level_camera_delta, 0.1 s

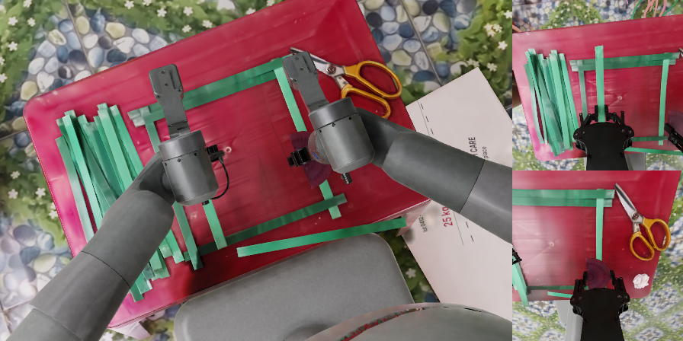R 97 1114 229, -5 99 13, 92 0 39, 55. L -106 1114 217, -9 96 25, 95 0 33, 15. Camera 1179, 0 98 17, 100 0 0

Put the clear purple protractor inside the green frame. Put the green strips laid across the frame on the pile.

R477499502500501500496 L481498493500499500485
